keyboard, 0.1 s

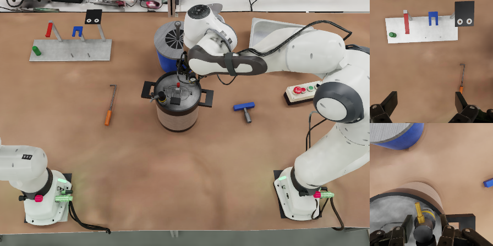R 52 1006 677, 1 100 0, 99 -1 -17, 46. L -549 774 844, 5 100 -3, 100 -5 -2, 88. Camera 1250, 2 91 42, 100 -2 0

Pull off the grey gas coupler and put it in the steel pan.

R> r1 x3
